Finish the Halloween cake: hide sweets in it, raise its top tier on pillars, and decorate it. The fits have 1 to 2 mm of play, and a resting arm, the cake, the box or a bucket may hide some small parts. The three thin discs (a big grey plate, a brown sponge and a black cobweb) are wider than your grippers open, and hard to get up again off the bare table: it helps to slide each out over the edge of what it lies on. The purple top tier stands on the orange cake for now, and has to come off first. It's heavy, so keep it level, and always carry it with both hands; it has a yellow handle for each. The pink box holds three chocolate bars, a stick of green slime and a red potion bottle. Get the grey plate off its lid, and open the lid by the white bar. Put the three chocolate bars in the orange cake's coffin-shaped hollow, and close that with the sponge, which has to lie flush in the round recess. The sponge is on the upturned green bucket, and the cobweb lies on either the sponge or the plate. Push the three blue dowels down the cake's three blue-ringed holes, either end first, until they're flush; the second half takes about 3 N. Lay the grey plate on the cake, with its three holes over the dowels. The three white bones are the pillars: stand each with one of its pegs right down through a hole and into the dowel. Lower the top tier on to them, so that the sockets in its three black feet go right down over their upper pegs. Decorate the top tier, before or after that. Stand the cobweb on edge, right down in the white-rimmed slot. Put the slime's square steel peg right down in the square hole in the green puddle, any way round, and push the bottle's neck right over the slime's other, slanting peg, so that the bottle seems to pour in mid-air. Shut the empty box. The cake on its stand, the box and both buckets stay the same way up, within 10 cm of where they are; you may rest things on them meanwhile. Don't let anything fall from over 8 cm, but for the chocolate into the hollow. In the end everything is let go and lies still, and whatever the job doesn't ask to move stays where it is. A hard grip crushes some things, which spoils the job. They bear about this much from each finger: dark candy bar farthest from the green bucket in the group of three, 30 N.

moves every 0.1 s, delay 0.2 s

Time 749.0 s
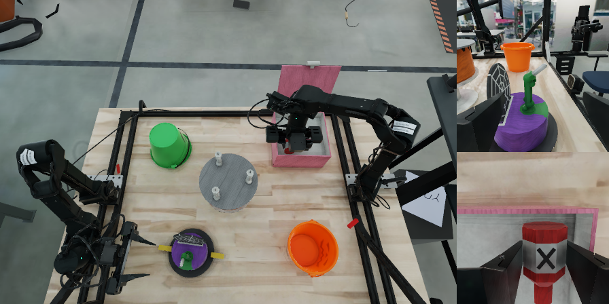C564 R553701352499599488400499502036 L445689256599511490490500400074

R500484501
R499487501
R499493501
R499497501
hold
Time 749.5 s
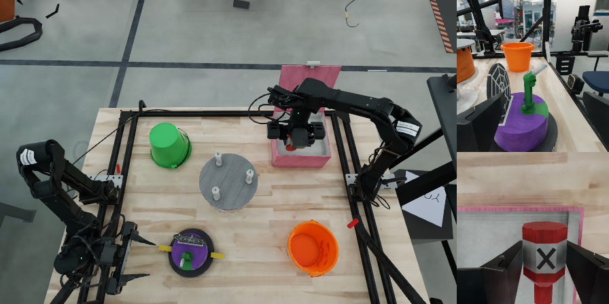C564 R553694352499599488400499502036 L445689256599511490490500400074

hold
R498499500
R494496498504501501490
R488491495509502502490
R482485491512503503490
R477480487515504506490
R473475482516505510490
